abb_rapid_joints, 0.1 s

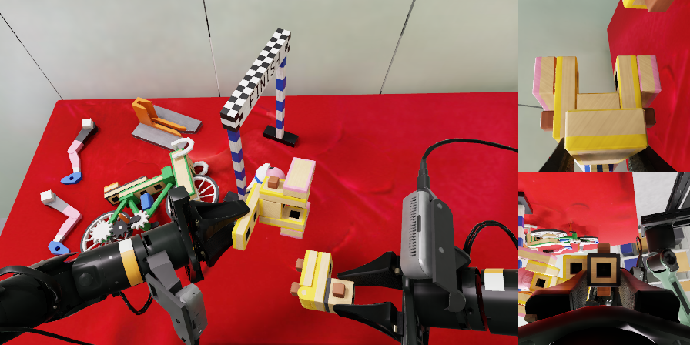R joints 30 44 -30 53 51 -68, 111 -92 261, 17 81 -56, -96 26 9, 31. L joints -30 73 -20 50 -48 45, 211 38 253, 46 -87 -18, -30 4 -95, 31. Camera 13 -3 693, 52 3 -85, -1 -100 -4
T_ROB_R: MoveAbsJ [30.1,43.8,-30.1,52.6,50.8,-67.8], vmax, fine, tool0;
T_ROB_R: g_MoveTo 31.0;
T_ROB_L: MoveAbsJ [-29.8,73.5,-20.3,49.8,-48.4,45.2], vmax, fine, tool0;
T_ROB_L: g_MoveTo 30.7;

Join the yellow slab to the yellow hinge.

T_ROB_R: MoveAbsJ [26.6,53.6,-35.7,65.8,52.9,-70.9], vmax, fine, tool0;
T_ROB_R: g_MoveTo 0.0;
T_ROB_L: MoveAbsJ [-30.4,72.7,-20.1,48.2,-48.6,45.2], vmax, fine, tool0;
T_ROB_L: g_MoveTo 0.0;
